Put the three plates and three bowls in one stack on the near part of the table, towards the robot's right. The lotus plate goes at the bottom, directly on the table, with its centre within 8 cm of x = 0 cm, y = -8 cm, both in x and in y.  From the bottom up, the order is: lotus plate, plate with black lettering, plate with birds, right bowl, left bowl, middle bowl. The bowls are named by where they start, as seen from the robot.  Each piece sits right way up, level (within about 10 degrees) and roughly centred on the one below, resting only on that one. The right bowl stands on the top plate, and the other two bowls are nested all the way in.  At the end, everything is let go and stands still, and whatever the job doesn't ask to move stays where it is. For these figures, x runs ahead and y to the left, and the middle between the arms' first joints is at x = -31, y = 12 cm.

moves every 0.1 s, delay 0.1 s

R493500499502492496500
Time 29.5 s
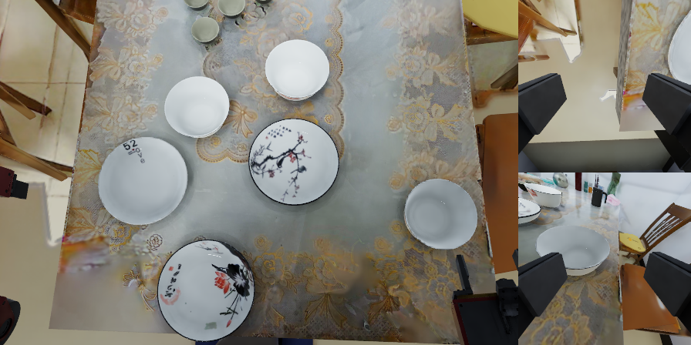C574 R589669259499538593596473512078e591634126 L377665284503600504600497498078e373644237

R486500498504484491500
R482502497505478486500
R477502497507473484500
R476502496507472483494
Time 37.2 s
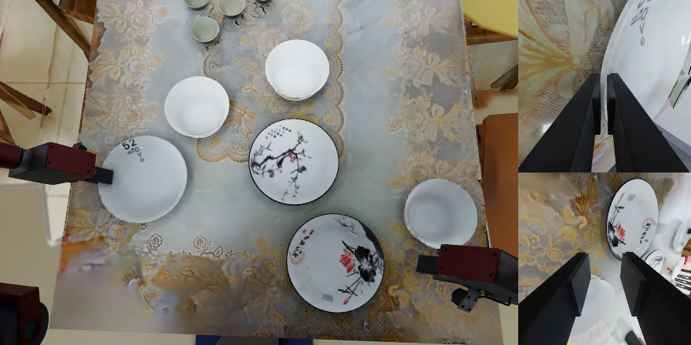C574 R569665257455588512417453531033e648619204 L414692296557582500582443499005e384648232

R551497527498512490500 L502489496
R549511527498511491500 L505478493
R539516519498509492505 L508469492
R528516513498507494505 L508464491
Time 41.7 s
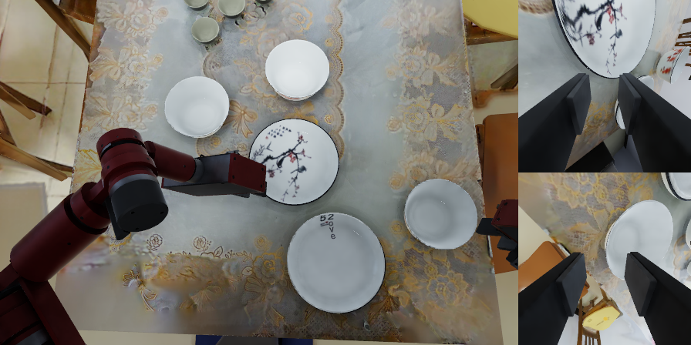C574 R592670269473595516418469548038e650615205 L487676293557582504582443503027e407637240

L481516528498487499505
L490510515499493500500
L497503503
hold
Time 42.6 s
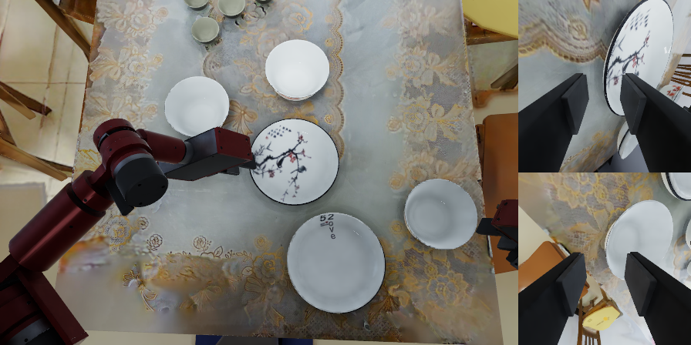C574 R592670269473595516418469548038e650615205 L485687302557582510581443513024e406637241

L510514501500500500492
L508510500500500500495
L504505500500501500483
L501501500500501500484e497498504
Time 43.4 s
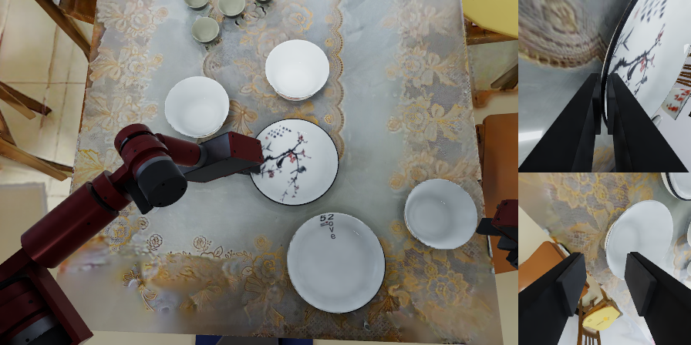C574 R592670269473595516418469548038e650615205 L489691302557582509581443513004e408635242

L503475492
L506467489
L506462487
L504477493
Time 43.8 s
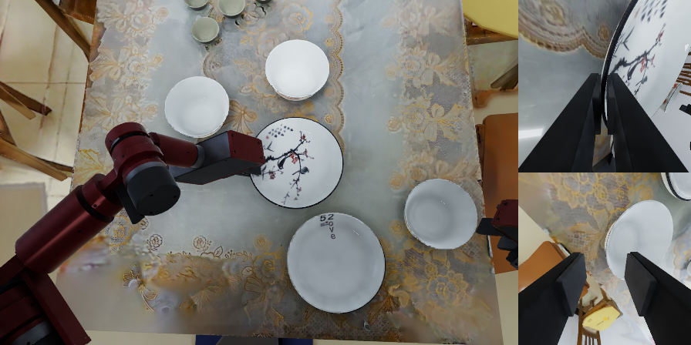C574 R592670269473595516418469548038e650615205 L490678298556582509581443513004e408636241

L502495499e497498503
hold
hold
hold
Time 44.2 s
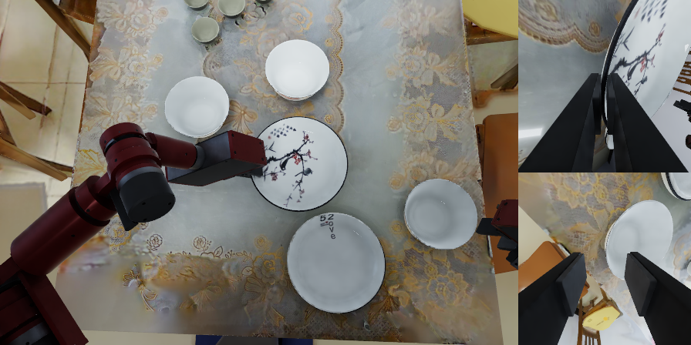C574 R592670269473595516418469548038e650615205 L490677298557582509581443513004e408635242

hold
L506498491500504501497
L512496481500508503497
L518494471500512504497
L522493464501516505497
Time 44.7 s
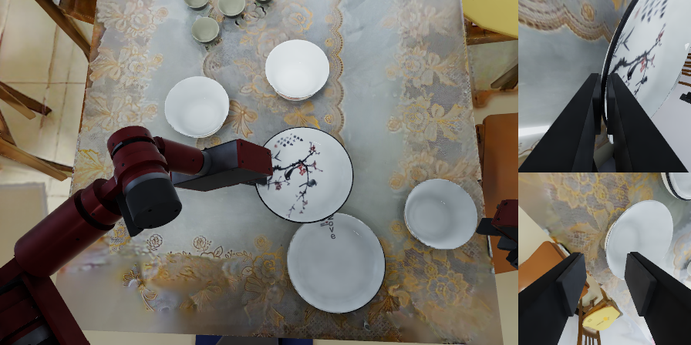C574 R592670269473595516418469548038e650615205 L495675290554584503584446504004e411633242

L525491459501518505497
L527490456500519506497e520481504
L527496457501519506497e522480502
L525501461502519505497
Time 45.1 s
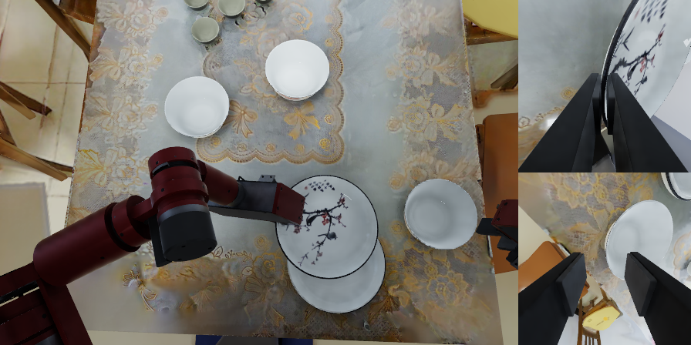C574 R592670269473595516418469548038e650615205 L505673271544589490586454478004e419628242

L517513474500512503497
L508522487500505502497
L502520494
L501513498
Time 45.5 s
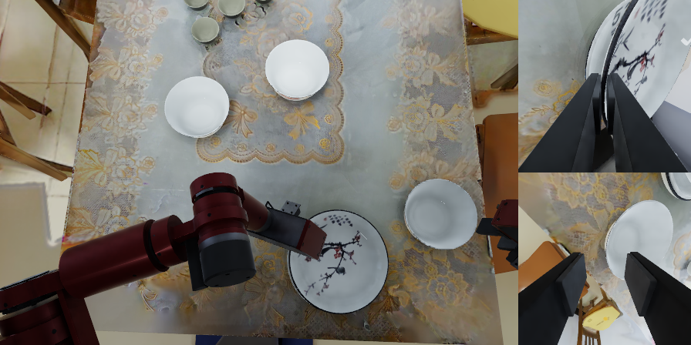C574 R592670269473595516418469548038e650615205 L510680264540591485585458468004e424625240

L500506499
hold
hold
hold
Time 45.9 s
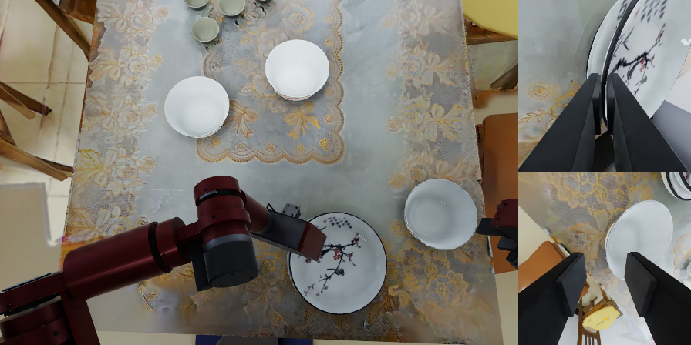C574 R592670269473595516418469548038e650615205 L510682264540591485585458468004e424625240

R496510502 L500500500500500500514
R491521503 L500499500500500500509
R491524502499500500486 L492495503500500500509
R492523502499500500486 L484491506500500500505
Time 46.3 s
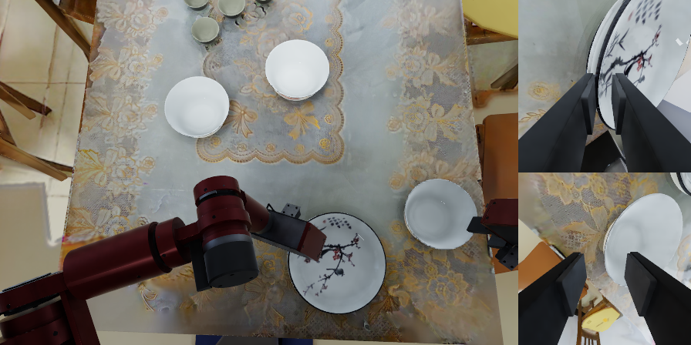C574 R590677270473595516418469549028e649617206 L509680264540591485585457468017e423626241

R494517502500500500489 L477478512502498500509
R496513501500500500492 L472465517503497500508
R498507500500500500482 L467468529508493500500
R499502499500500500484 L463474539513489500500e477511504
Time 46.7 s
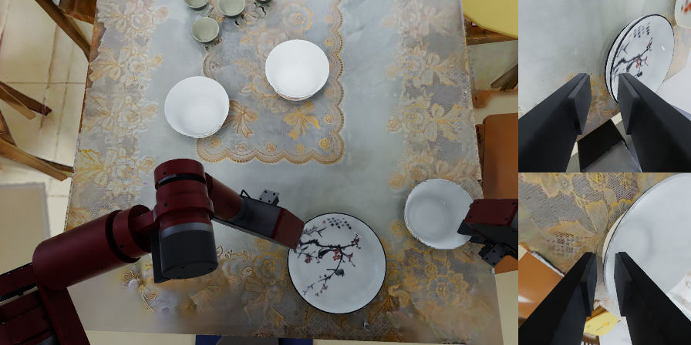C574 R588682271474595516418469548004e647619207 L497668272540591493587459470026e415629244

L459485542514489501500e477514501
L459493543513489501500
R497492499 L457497544513489501506
R495484498 L456499544513488501506
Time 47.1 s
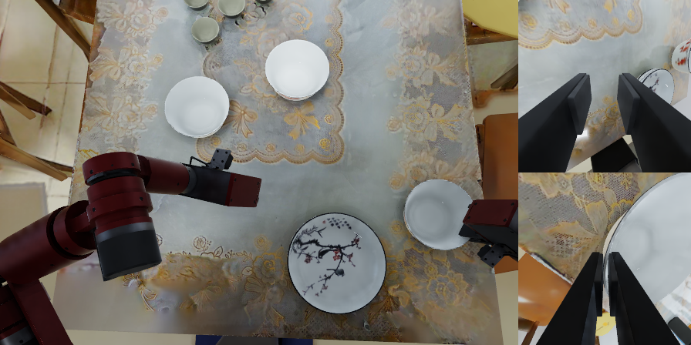C574 R588681270474595515418470549004e647619207 L479663291539590520591466477030e404634245

R492475498 L456501543513488501500e479516493
R490468496 L456503543513489501500e481517490
R490468497 L458506541512489501500
R490470498 L456507543513489502500
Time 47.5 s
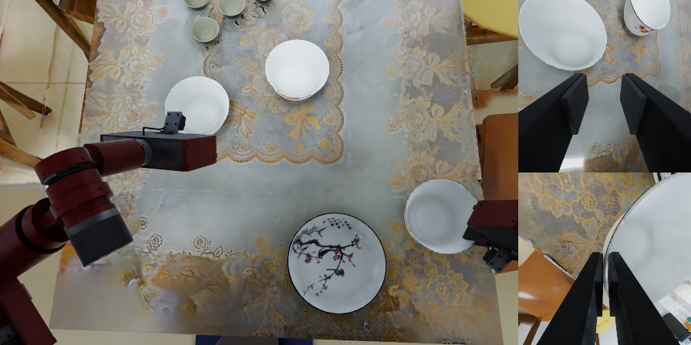C574 R584669268474595515418470549004e647617210 L461663311532584545595470487032e394639243

R494483500 L457511541513489501506
R498495502 L458515539512489501506
Re497506501 L466517530509491502500e488512488
Re496507501 L475516522507493501500e494510488
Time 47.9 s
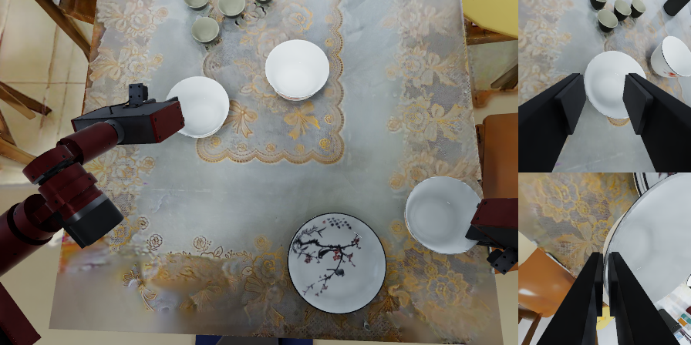C574 R583665268474595516418469549004e647616212 L444668329522573564596473497037e385643240

L488510510503497500500
L496504500
hold
hold
